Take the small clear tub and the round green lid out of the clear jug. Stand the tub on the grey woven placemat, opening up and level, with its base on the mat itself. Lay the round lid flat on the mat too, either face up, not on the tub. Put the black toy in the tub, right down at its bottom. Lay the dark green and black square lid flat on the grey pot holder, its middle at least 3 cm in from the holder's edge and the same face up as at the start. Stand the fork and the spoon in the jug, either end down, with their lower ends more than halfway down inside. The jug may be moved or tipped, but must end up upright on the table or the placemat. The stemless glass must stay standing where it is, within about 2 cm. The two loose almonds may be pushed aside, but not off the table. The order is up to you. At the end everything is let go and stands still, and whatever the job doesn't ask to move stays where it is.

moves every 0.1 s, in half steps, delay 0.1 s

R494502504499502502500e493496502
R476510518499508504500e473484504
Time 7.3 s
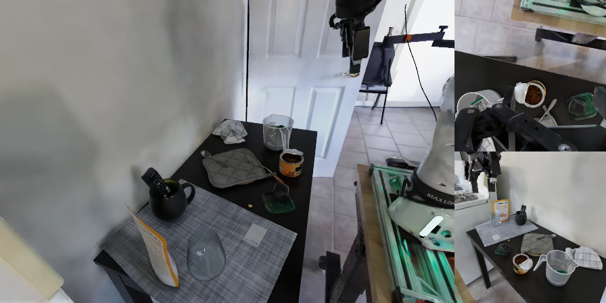C533 R575533391526595517483522404081e666472333

R447524541494520509500e440468511
R417542573492534514500e401450521
R394562604488546519500e362436540
R380580640486558520500e329430563
R380600674485570522500e307436591
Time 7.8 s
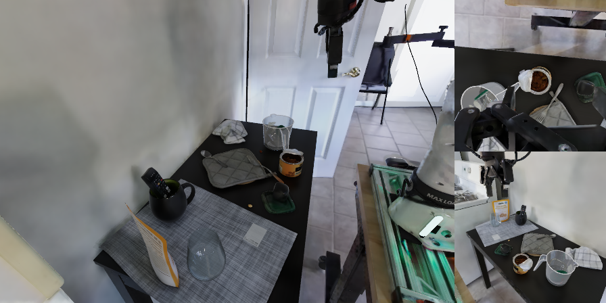C533 R565539401520597513468518407081e656468335

R391620704487578523500e296450619
R412640728489584522500e300470642
R439606670492562514500e353486616
R461612674495562513500e369504625
R480616677499564513500e387520629
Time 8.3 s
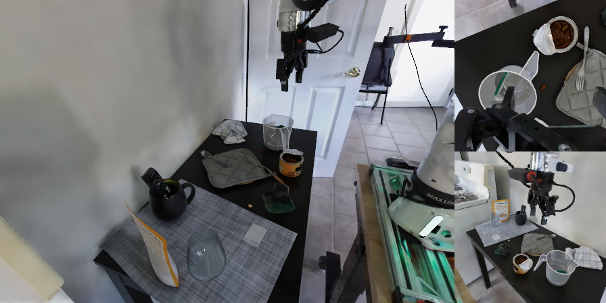C533 R552561435509600500430506429081e627460352

R500626689501570513500e398532634
R523630686502566512500e408540634
R528616657503556510500e428542618
R518584612502540507500e450536588
R500544565502526505500e471522553
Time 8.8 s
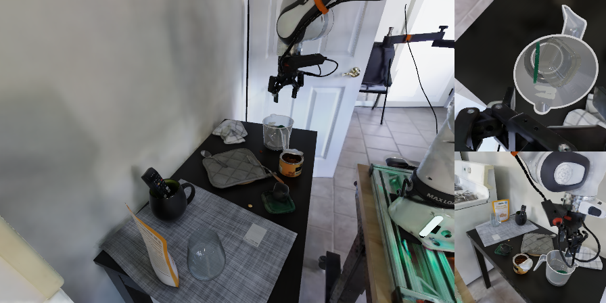C533 R556584465502600499409502459081e612464372

R485512533500514504500
R480494513502508505500
R482490508502506505500
R487492506500504504500
R490494504
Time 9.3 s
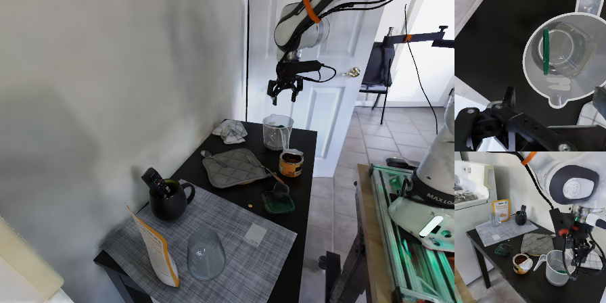C533 R557588470501600500406501466081e608467378

R492494503
R497498503
hold
hold
hold
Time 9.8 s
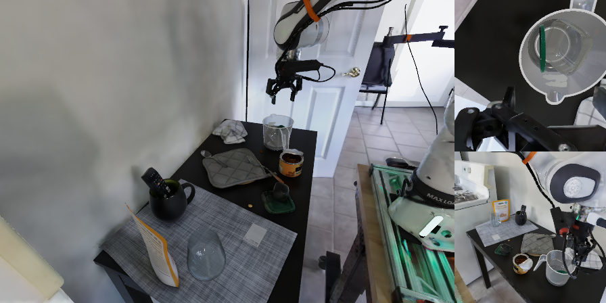C533 R556587471500600500406500467081e608467378

hold
hold
R500518489504496491460
R502536479507494483460
R503552471510490474460
R504562463512488470460
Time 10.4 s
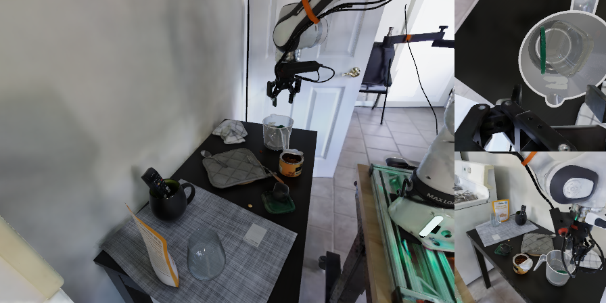C533 R555589470503600501406503466063e608467379

R507572472511490478467
R510574485508494486477
R517570496506496491486
R518556503505498493500
R516544504504498495500
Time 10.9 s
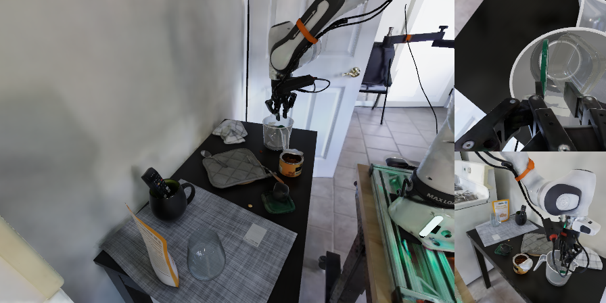C533 R555601465512599504408513463025e603469381

R516536504504498495500
R516530504504496495500
R516526504504496495500
R516524504504496495500
R516522504504498495500
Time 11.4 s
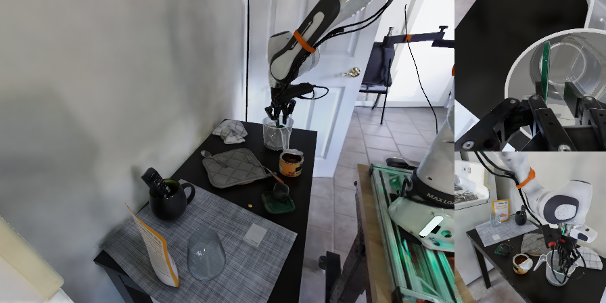C533 R555608465513599505408513463025e601472384

R516522504
R516522502
R514516501
R514514501502496494500
R514508503502496494500
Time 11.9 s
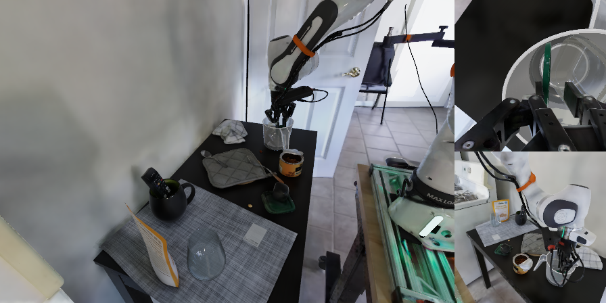C533 R555611465513599505408513463025e600473385

R514504503
R513500505
R513500505
R509500504
R506500500
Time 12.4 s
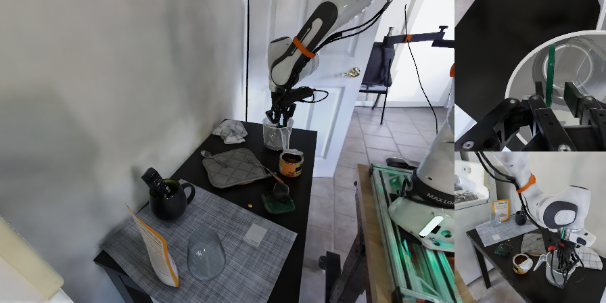C533 R557611466514599505409515462025e600473386

hold
R500502496
R500502496
hold
hold
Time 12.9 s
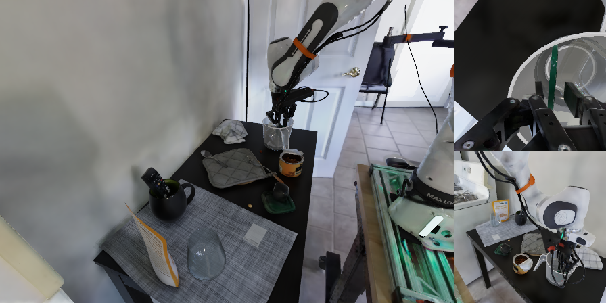C533 R557612466515599506409516462025e599473386

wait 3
R489498496
R480498492
R478498491499500502488
R480498492499500502488
R484498496499502502491
R490498498
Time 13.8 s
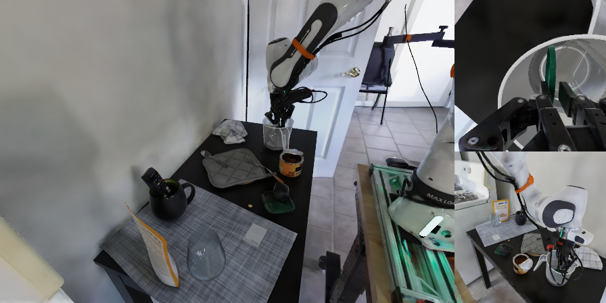C533 R555612465515599506409516462013e599473385

R492498499500502500486
R492498499500500500486
R492498499500500500489
R493498502500500500493
R495498502500500500494
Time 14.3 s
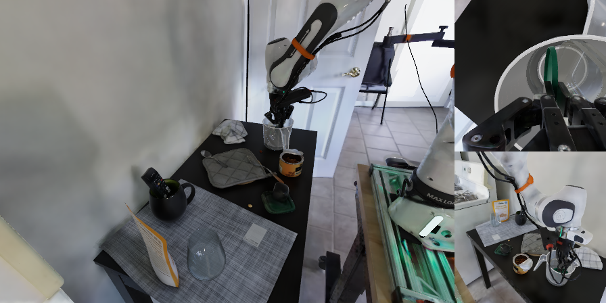C533 R554612464515599506409516462005e598473385

R495498502500500500495
R497498503
hold
hold
hold
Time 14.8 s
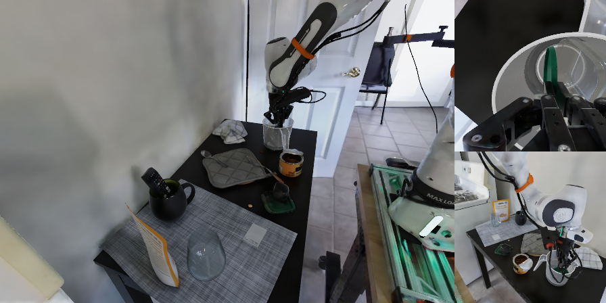C533 R554611464514599507409516462005e599473385

R504486495
R506470490
R502444484
R499418480
R495388479
R495370479
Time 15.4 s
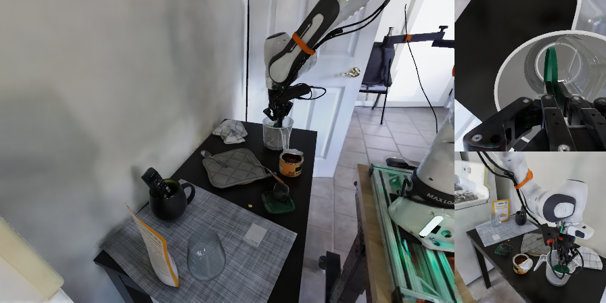C533 R552606464514599507409516462005e600471382

R495350481
R492340482
R489334485
R485330488
R490380487
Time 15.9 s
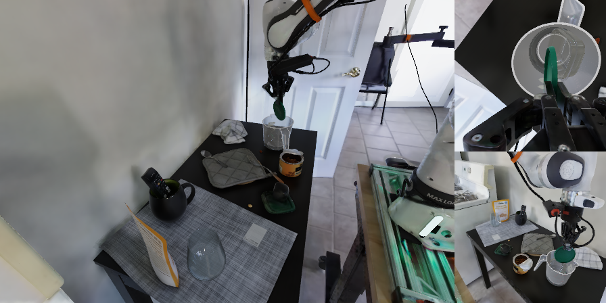C533 R550579464515599508409517463005e608465373

R494432487493498502495
R498478484493496502495
R498502482491496501495
R498506482491496501495
R498506484491496501495
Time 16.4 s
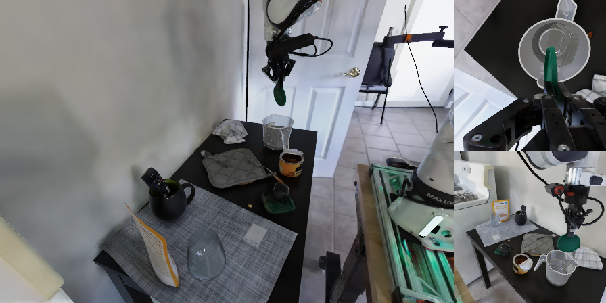C533 R549567464515598509408518464005e611464369

R497504486493496502495
R497502492
R497500497
hold
hold
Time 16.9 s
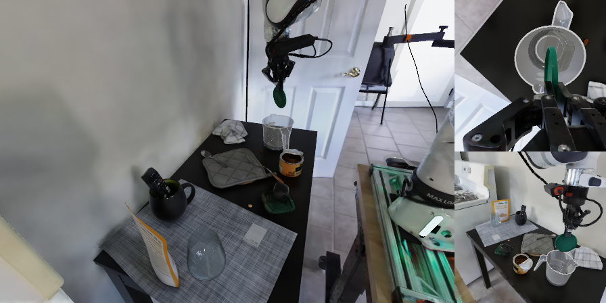C533 R549568462515599506409516462005e611464370

hold
hold
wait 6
R498504495e500500500
R490516481493494502495e495502502
R477534461486488503495e489504506
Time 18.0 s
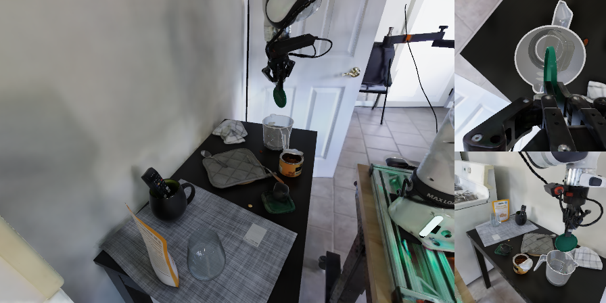C533 R549567462515599506409516461005e611464370

R462554433476478506495e483506510
R450572409467470508495e474510516
R443588383460462510495e469512518
R437596361454458514495e464516520
R431600342450454519495e460518521
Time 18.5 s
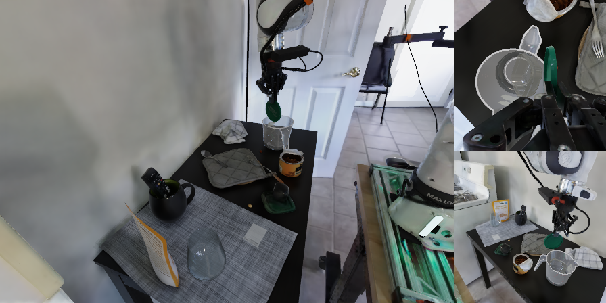C533 R540578448510599489416502446005e606465372

R431600326446450524495e457520522
R433596316444450527495e455522521
R438590310443452531495e454524523
R441582307443454536495e453526520
R445572308445458541495e453528520
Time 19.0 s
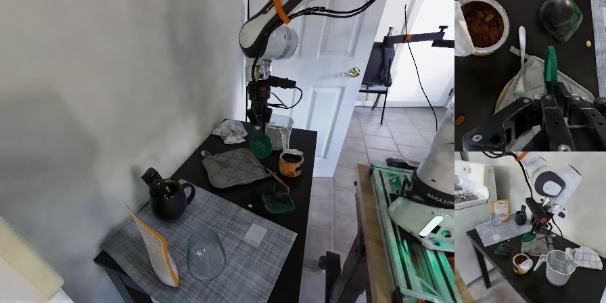C533 R525595414503589455439466428005e597470376

R451562313447462541495e455528517
R457550320451468543495e457528515
R465540333455474543495e461526512
R470532348460480542495e465526512
R476526366466484538495e470524510
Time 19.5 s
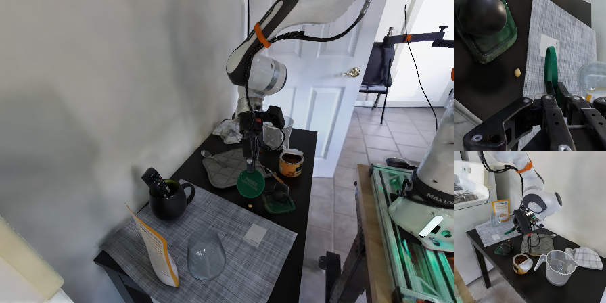C533 R514605379495568427470429436004e588475379

R484520384470488533495e475520509
R488514405476492529495e480516507
R494510429482496523495e485512505
R501506453488498515495e495506502
R508504473495500507495e502500501
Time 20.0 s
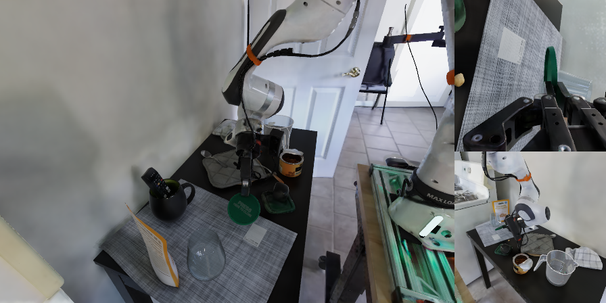C533 R508609359488552415490414449004e582480381

R511502487
R512500492
R513500494
R513500494
R513500494
R512500496
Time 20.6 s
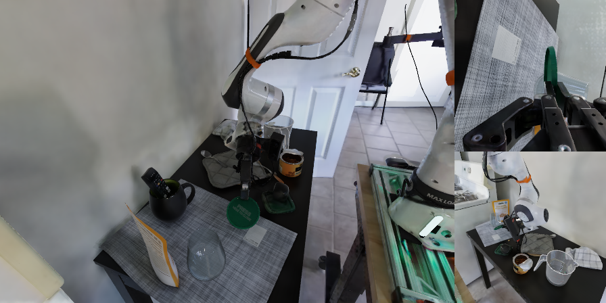C533 R508609357487550414493413451004e582480381

R511498500
R507498503
R502498505
R500498504
hold
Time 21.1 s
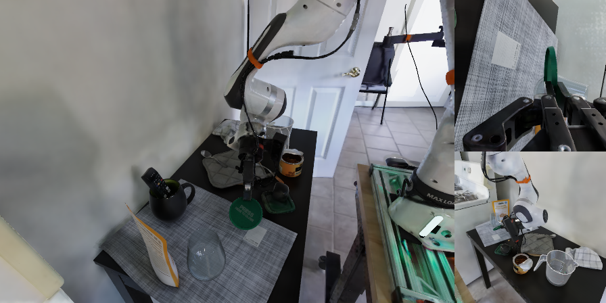C533 R510609357487550414492413451004e583480381

hold
hold
R498532499
R498560499
R498570499
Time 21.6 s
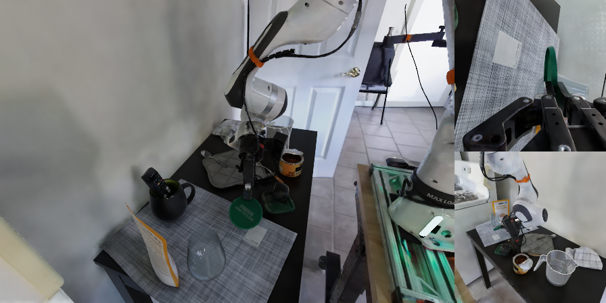C533 R510609357486551415492414450005e583480381

R497572497
R494558498
R487544499
R484528502
R481518503
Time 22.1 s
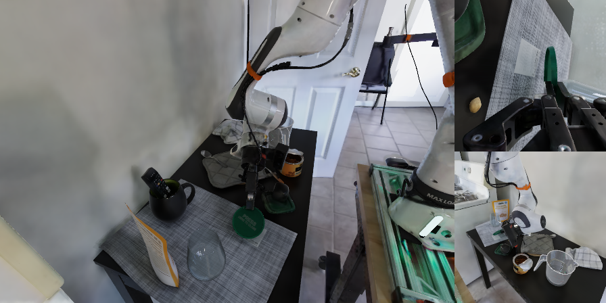C533 R512618356486551415491414450005e579484384

R484514502497498501522
R484512502497498501522
R487512501497498501521
R487514501497498501512
R489512500
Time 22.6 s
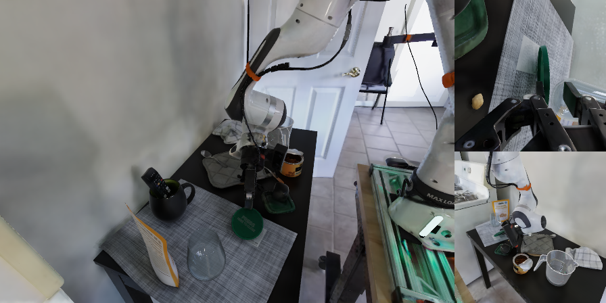C533 R511619357486551415492414450025e579484384

R494510500
R500498522
R506484543
R513448559507498498500
R519416566517498496500
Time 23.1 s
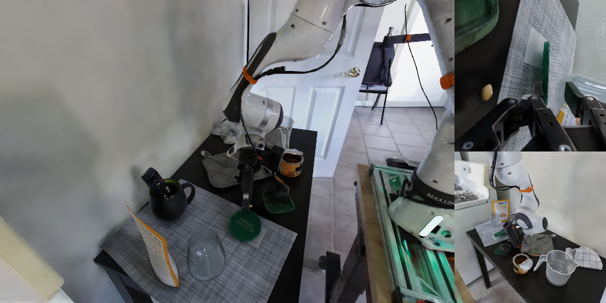C533 R509620359485551415492414450027e578486385

R524382559526498493500
R526354549532498491500
R530378527527498491500
R538416508518500492500
R543458495510500491500
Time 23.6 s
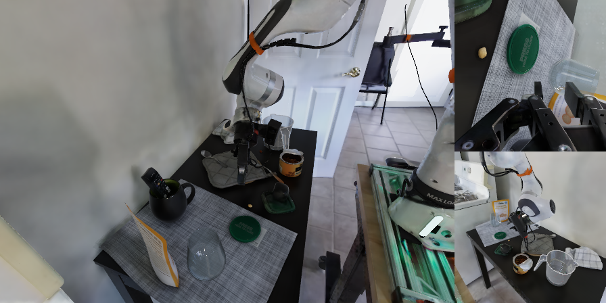C533 R506604370486561422493421439027e586477380

R543488494504500491500
R538500498504500491500
R532498500504500491500
R523494501505500493500
R513490501
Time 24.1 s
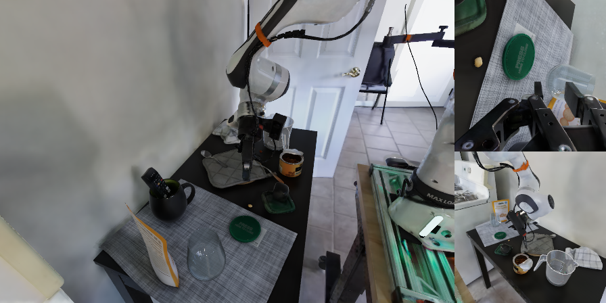C533 R510602369487563423491422438027e590473376

R506488500
R503492499
hold
hold
R497506501
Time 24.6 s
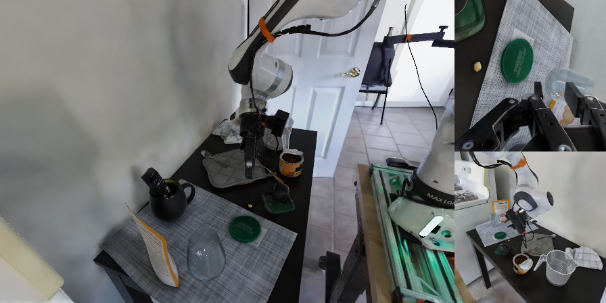C533 R512600369488565425490424436027e591472374

R497506503
R497506503
R495506502
R495506502
R495506502
R495506502
R495504502
R496504500
R495502507e496504505
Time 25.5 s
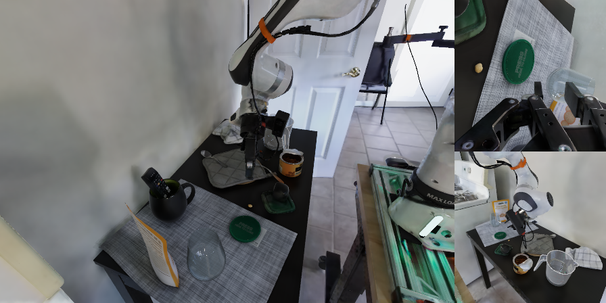C533 R512600369488565425489424436027e591472375

R498502521501504496500e500502504
R503502542506510490500e505500504
R511502569512520481500e513496505
R516500595517528474500e519492505
R525496617521536469500e526490506
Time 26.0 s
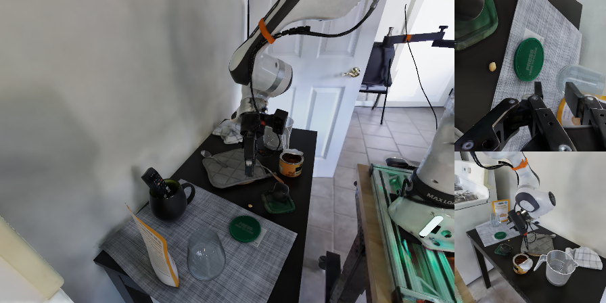C533 R513602375488568428482427434027e592472375

R533490635524544466500e533486502
R540484649527550465500e539482500
R549476659529556464500e545480496
R556470664531562465500e546478492
R562464669531566465500e549478491
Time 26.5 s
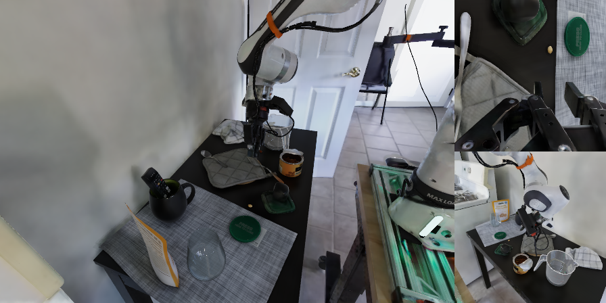C533 R518603403486582445449446433027e595471377

R568458666532570468500e547478491
R573454664531570469500e547480489
R576450657530570473500e546480488
R577448647529570477500e544482487
R577448636526566482500e539484488
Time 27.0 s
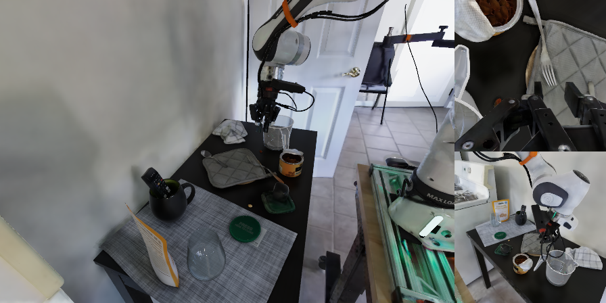C533 R530597436486594470416472453027e602468377

R575448620523562485500e537484487
R569452603520554488500e533486487
R560456582516548491500e529488488
R549464562514538493500e524490488
R535474537510526496500e518492488
